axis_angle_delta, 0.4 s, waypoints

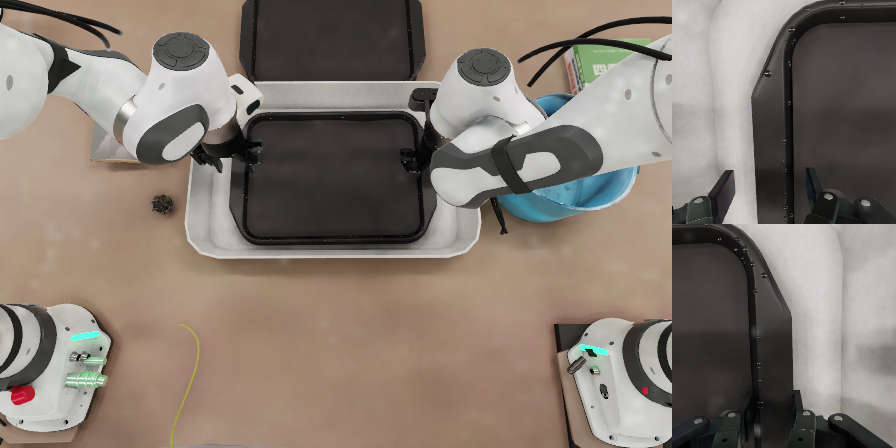R 365 -180 28, 0 0 -100, 4 -100 0, 35. L 357 219 53, -2 2 -100, 5 -100 -2, 62. Camera 1 3 860, 28 1 -96, 2 -100 0

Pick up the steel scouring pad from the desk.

right gripper: 0.0
left position: -2.3 4.9 5.3; rotation: -0.16 0.16 0.97 18.1; gripper: 6.2
